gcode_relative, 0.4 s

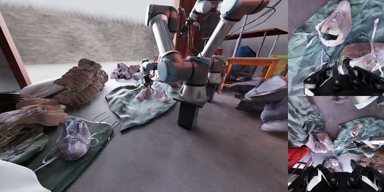R 377 -323 614, 47 3 -88, -1 100 3, 87. L 548 8 84, -7 -16 -98, 21 96 -17, 27. Camera -170 880 449, 63 -68 -38, -74 -67 -1

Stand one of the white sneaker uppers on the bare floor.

T2 G91 G1 X0.2 Y-1.0 Z-4.5 A0.0 B0.0 C0.0 S27.4
